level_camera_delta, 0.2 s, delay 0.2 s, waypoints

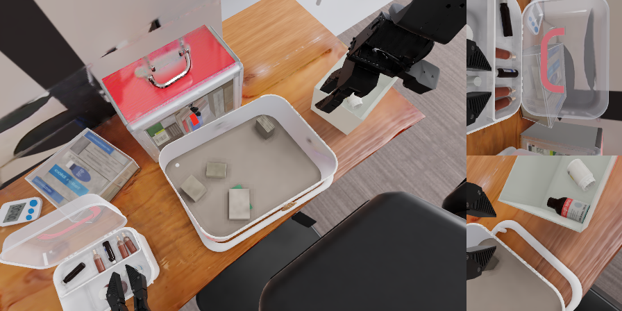R 231 590 370, -16 97 21, -34 15 -93, 40. L -267 709 -52, -47 37 80, 86 -1 51, 28. Camera 821, 0 94 34, 100 0 0

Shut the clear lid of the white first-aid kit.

R500500500500499499501 L506486489499500500503
